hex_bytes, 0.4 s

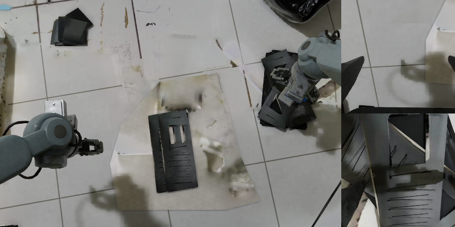R 352 1313 350, 1 100 0, -84 1 54, 101. L -239 1180 147, 0 100 0, 99 0 12, 101. Camera 1331, 0 98 21, 100 0 0

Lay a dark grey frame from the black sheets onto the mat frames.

8007FE85B800800800000800800800800800800013
